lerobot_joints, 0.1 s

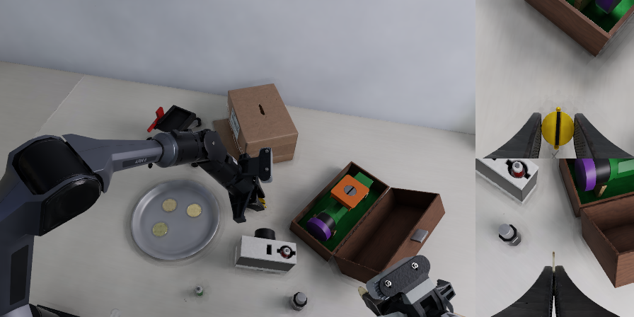R joints -23 50 -27 34 59 -75, 176 -241 151, 41 39 -83, 70 -72 1, 1. L joints -32 124 -81 -43 39 80, 365 -22 48, 9 -53 -84, -99 -17 0, 24. Camera 1 -67 688, 58 15 -80, 25 -97 0
{"right_j1.pos": -23.0, "right_j2.pos": 49.5, "right_j3.pos": -26.9, "right_j4.pos": 34.3, "right_j5.pos": 59.1, "right_j6.pos": -74.7, "right_grip.pos": 1, "left_j1.pos": -32.0, "left_j2.pos": 123.6, "left_j3.pos": -81.5, "left_j4.pos": -43.1, "left_j5.pos": 39.4, "left_j6.pos": 80.2, "left_grip.pos": 24}

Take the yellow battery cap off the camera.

{"right_j1.pos": -23.0, "right_j2.pos": 49.5, "right_j3.pos": -26.9, "right_j4.pos": 34.3, "right_j5.pos": 59.1, "right_j6.pos": -74.7, "right_grip.pos": 0, "left_j1.pos": -31.1, "left_j2.pos": 124.0, "left_j3.pos": -80.1, "left_j4.pos": -45.8, "left_j5.pos": 38.1, "left_j6.pos": 83.4, "left_grip.pos": 19}
